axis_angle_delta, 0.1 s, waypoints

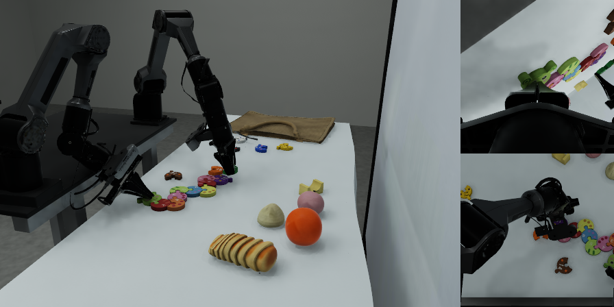R 185 -120 23, 76 22 -61, 21 80 56, 0. L 348 66 46, 25 6 -97, 20 -98 -1, 59. Camera 627 -930 459, -25 91 -34, 96 27 0

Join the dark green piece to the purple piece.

right position: -0.2 -0.1 -0.4; rotation: -0.20 0.84 -0.50 1.8
left position: 0.4 -0.1 -0.8; rotation: -0.14 0.09 -0.99 0.7; gripper: 1.9
